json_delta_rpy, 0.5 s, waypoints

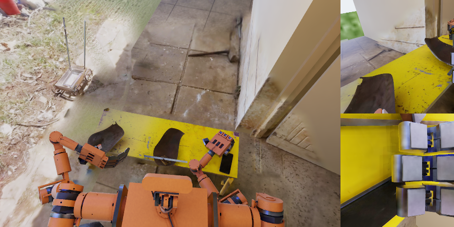R 550 -331 3, -2 -11 -99, 2 99 -11, 0, tips -142 -65 115, -98 -61 99, -71 -83 97, -52 -108 86. L 401 426 170, 93 -1 -36, 12 -94 31, 121, tips -132 38 143, -217 178 106, -191 209 105, -162 233 93. Camera -133 -17 1412, 55 4 -83, 8 -100 1

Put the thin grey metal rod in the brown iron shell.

{"right": {"position": {"x": -55.5, "y": 24.4, "z": -2.9}, "rotation": {"roll": 0.2, "pitch": 0.9, "yaw": 0.2}, "thumb": {"thumb_x": -1.9, "thumb_y": -0.9, "thumb_z": -2.4}, "index": {"index_x": -0.9, "index_y": -0.5, "index_z": -0.6}, "middle": {"middle_x": 0.1, "middle_y": 0.1, "middle_z": -0.1}, "ring": {"ring_x": 0.1, "ring_y": 0.1, "ring_z": -0.1}}, "left": {"position": {"x": -0.1, "y": 0.1, "z": -0.1}, "rotation": {"roll": -0.1, "pitch": 0.0, "yaw": 0.1}, "thumb": {"thumb_x": 0.1, "thumb_y": -0.4, "thumb_z": 0.2}, "index": {"index_x": 0.4, "index_y": -0.3, "index_z": 0.4}, "middle": {"middle_x": 0.8, "middle_y": -0.6, "middle_z": 0.8}, "ring": {"ring_x": 0.3, "ring_y": -0.3, "ring_z": 0.3}}}
